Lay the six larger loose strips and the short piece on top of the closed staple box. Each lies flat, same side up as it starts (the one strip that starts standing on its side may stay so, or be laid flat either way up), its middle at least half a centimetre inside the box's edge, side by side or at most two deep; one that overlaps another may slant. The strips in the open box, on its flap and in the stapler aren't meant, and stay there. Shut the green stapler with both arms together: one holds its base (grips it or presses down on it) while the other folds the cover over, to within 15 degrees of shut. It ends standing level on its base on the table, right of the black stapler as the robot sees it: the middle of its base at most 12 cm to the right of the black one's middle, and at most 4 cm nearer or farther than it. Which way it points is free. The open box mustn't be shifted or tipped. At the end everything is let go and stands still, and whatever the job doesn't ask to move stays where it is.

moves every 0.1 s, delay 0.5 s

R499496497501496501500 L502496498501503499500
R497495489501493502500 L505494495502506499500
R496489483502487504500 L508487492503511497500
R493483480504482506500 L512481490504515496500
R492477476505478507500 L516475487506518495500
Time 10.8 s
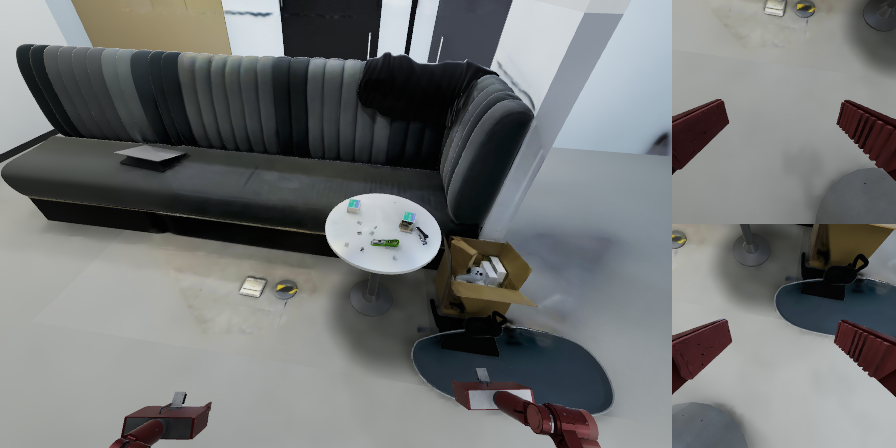C542 R599729329502586551600498500093e604647199 L398731318499586551600501499092e392644189 E500542

R492473472506475508500 L516472484508522494500
R492472471506474508500 L517470482508524493500
R492472471506473508500 L517469483507524494500
R491472471506473508500 L515468484507523494500
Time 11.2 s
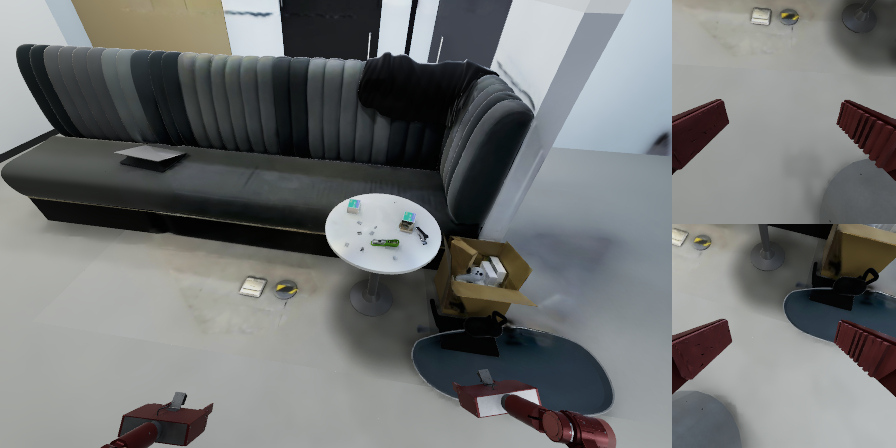C542 R596720325484582556597504523093e617643193 L403723315515582555598497478092e378639185 E500542

R492471472506474509500 L516469484508523494500
R491470472506474509500 L516469484508524494500
R491469472507473509500 L513472486506521495500
R495483483503485505500 L504481493503512497500
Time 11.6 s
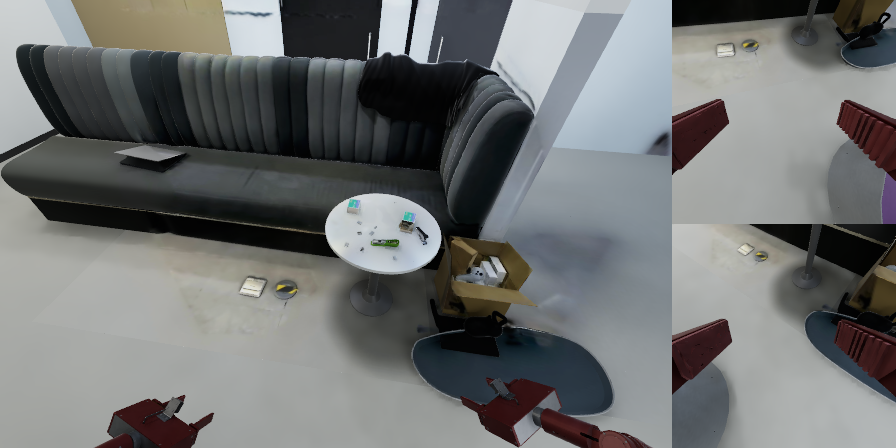C542 R593708317457572554582507557093e634635188 L411710309540573555585492448092e354627186 E500542

R495483484503485505500 L507479492504514495500
R491473475506476507500 L516472487507521493500
R493472476506477507500 L517470488506519493500
R494477478505479507500 L513477490505516495500
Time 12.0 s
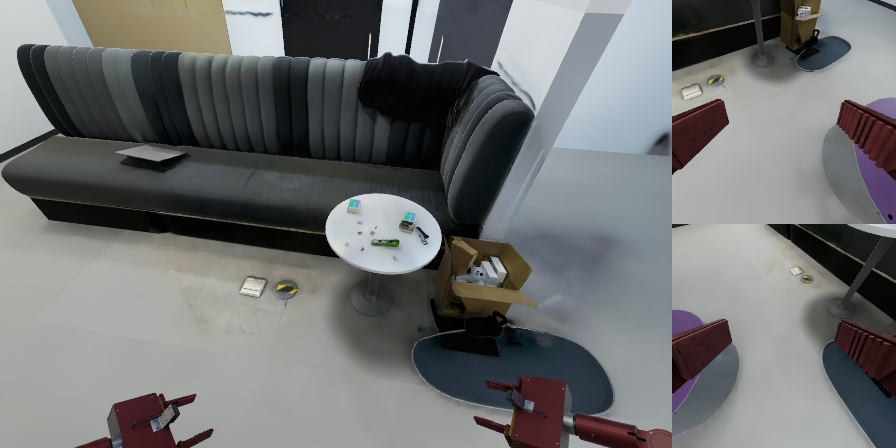C542 R588695306430561538552506585093e643630189 L420697302565562544560494421092e330610198 E500542

R495484483503485505500 L509486492503512497500
R496490489502491503500 L505491495501507498500
R498495492500494502500 L501496498501503499500
R500499495
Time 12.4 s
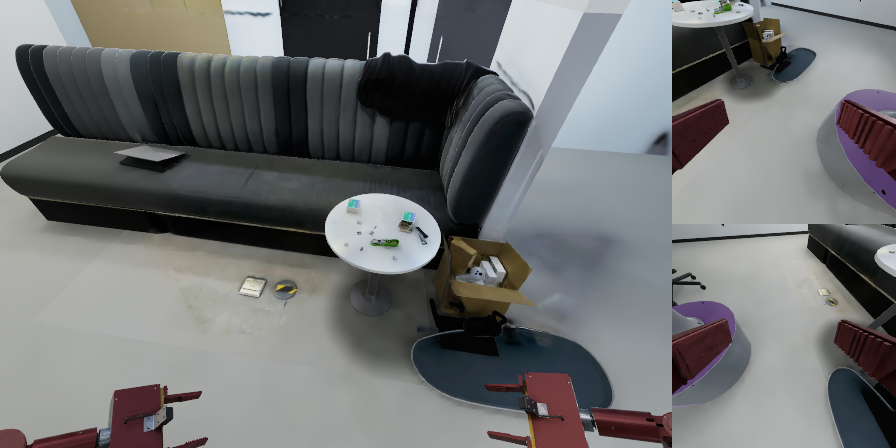C542 R585685298416551518522501598093e647629195 L427684297581552529534499406092e327607202 E500542

R500500495 L499503499
R499501495 L499503499
R499501495 L499503499
R500501497
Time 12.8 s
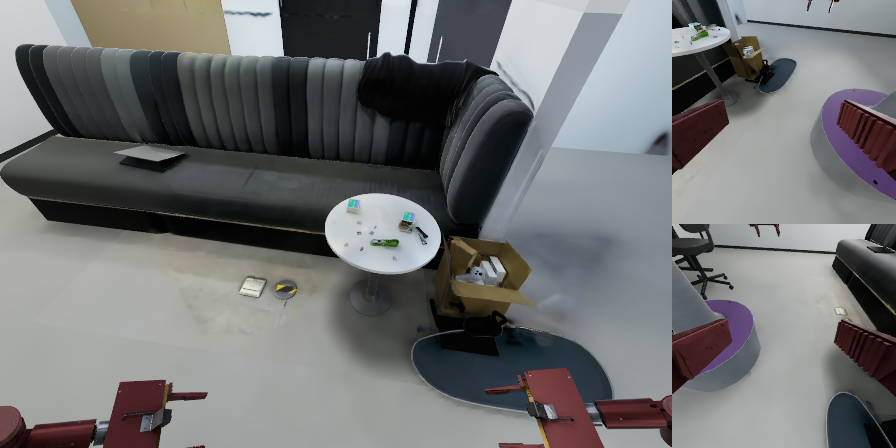C542 R584681295413548510510498599093e648629198 L429679296585549522525501403092e328609203 E500542

hold
hold
hold
E500635
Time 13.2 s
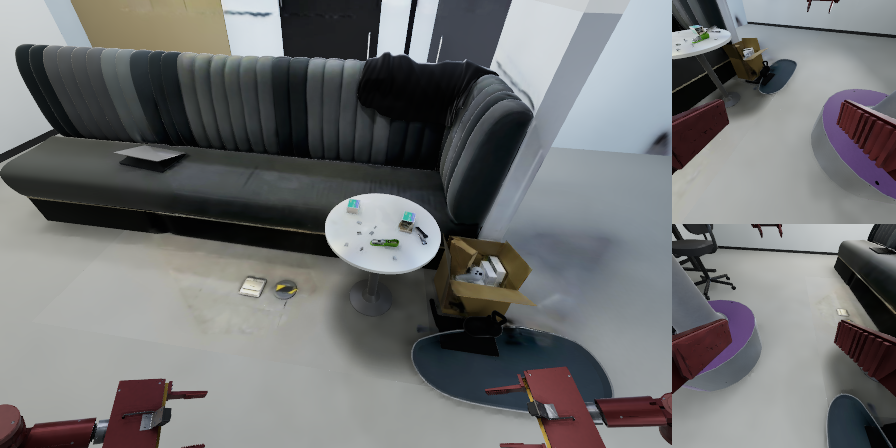C542 R584681295412547509509499600093e648629199 L429680296585549522525501403092e328609203 E500542

E500635
E500590
E500525
hold
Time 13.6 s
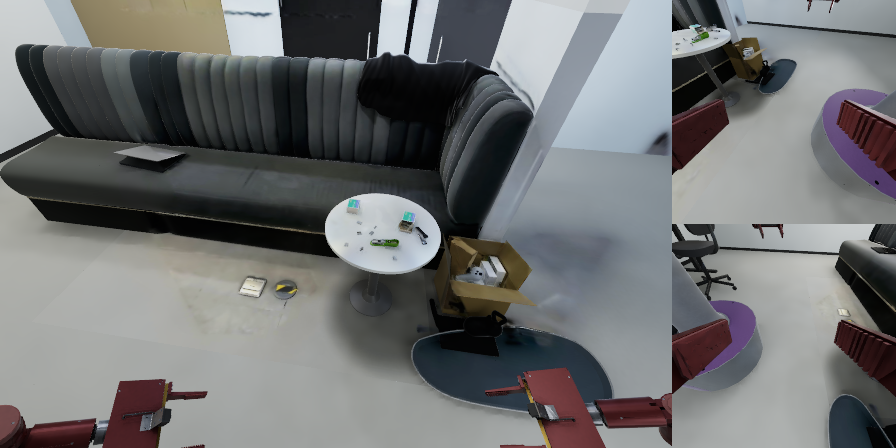C542 R584681294412547509509499600093e648629199 L429680296584549522525501403092e328609203 E500552

hold
B505500500
B510500499
B515500498
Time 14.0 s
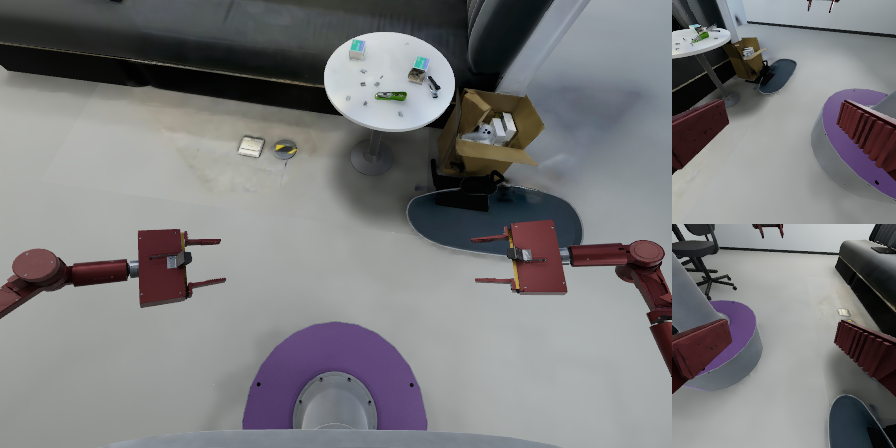C568 R585677296412547507508499600093e650625202 L429676295584549523526501404092e330605201 E500569

B518500497
B519501497
B520501497
B520501497
B520501496
B520501496
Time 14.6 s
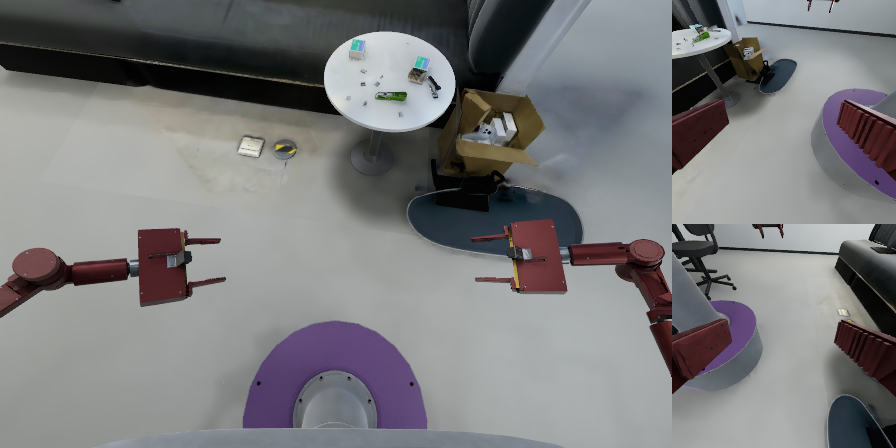C569 R586677296412547507508499600093e651626202 L430676295584549524527501404092e331605201 E500569

B520501496
B520501496
B520501496
B520501496
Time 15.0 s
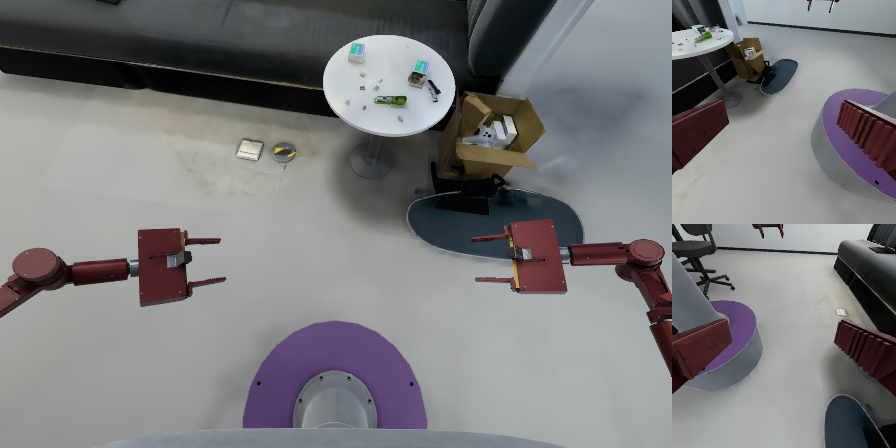C568 R582671299412547508508499600093e647620205 L427670299584549523526501403092e327600205 E500569

B520501496
B520501497
B520501496
B519501496
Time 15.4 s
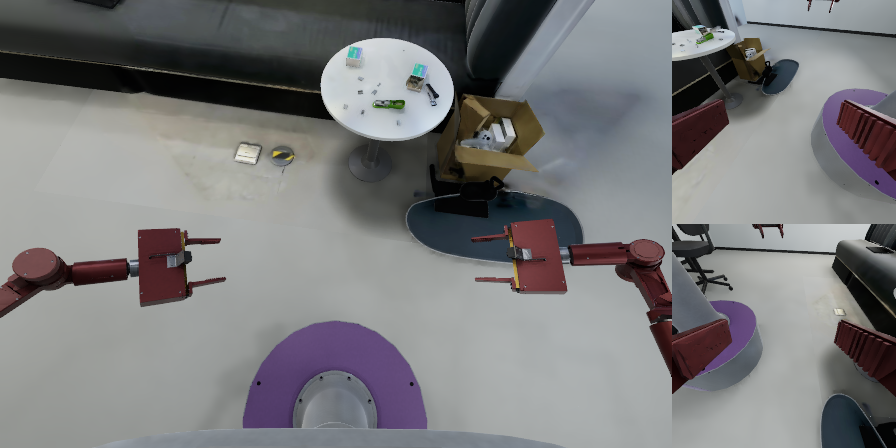C568 R585678293412547508509499600093e650626199 L430677294584549523526501403092e330606200 E500569

B519501496
B519501496
B520501496
B520501497
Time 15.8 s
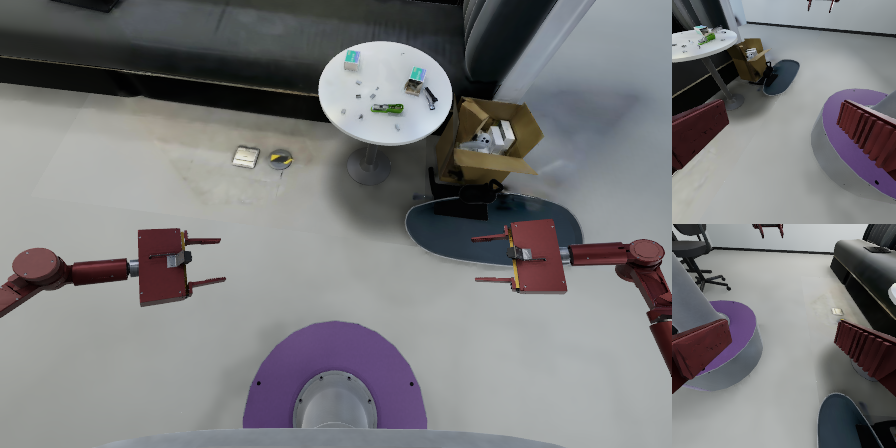C568 R590679299412547508509499600093e654627204 L434678300584549522525501403092e334607207 E500569

B520501497
B520501496
B520501496
B520501496
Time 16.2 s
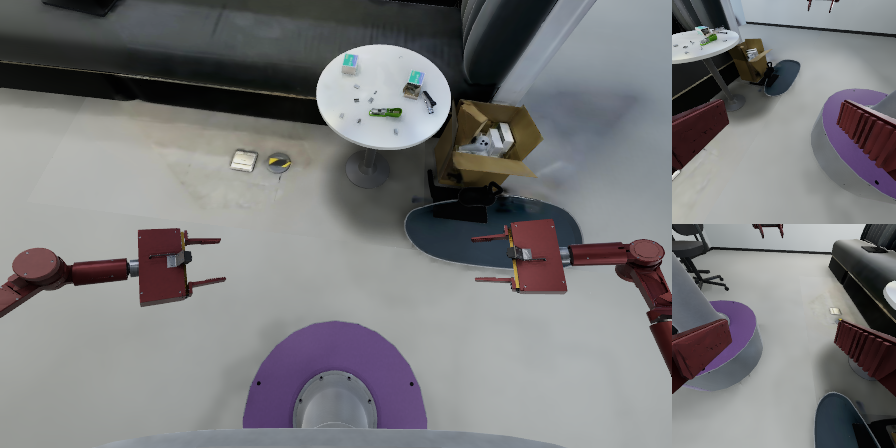C569 R586677296412547507508499600093e651625201 L430676295584549523526501404092e331605200 E500569

B520501496
B520501496
B519501496
B519501497
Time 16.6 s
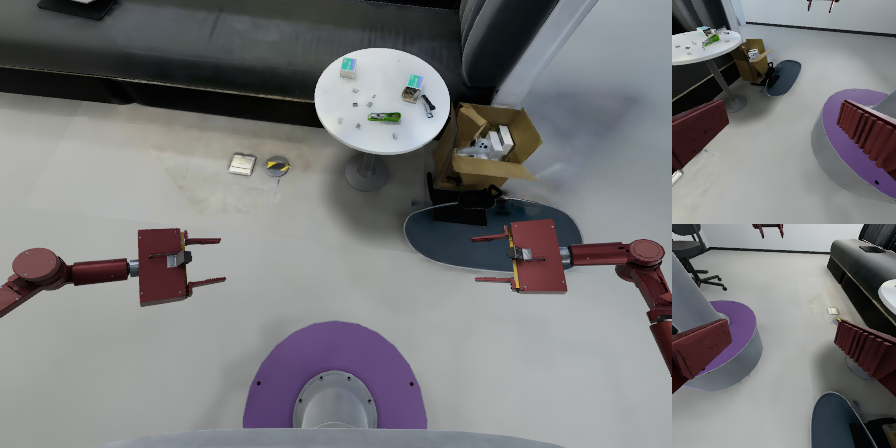C569 R586673292412547509509499600093e650621197 L431672294585549522525501403092e330601201 E500569

B519501497
B520501497
B520501496
B520501496
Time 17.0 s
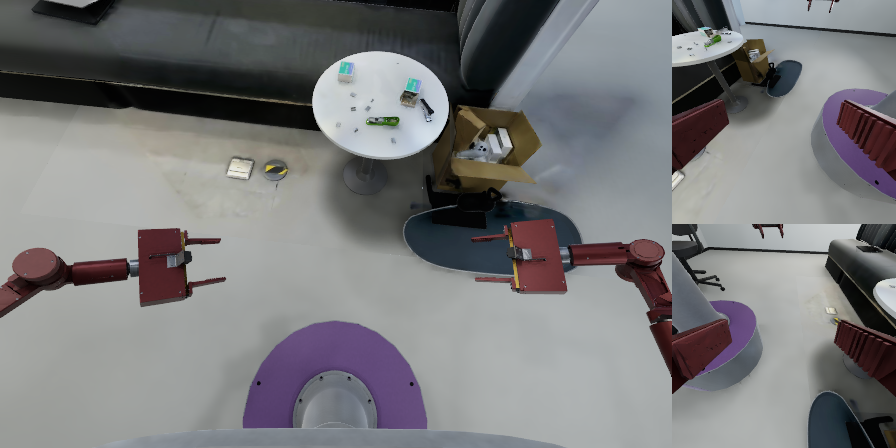C569 R581680297412547507508499600093e646629202 L425679296584549523526501404092e326609202 E500569

B520500496
B520500496
B520500496
B520500496
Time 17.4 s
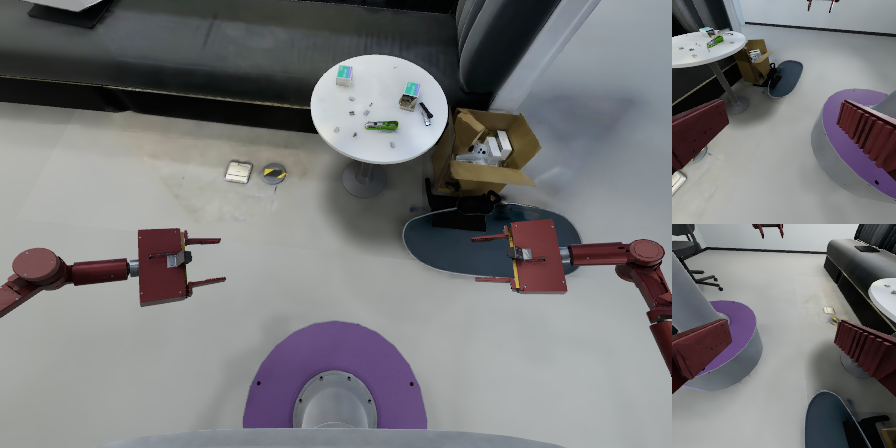C569 R587679296412547508509499600093e652628201 L432679297584549523526501403092e332608203 E500569

B520500496
B520500496
B520500496
B520499496
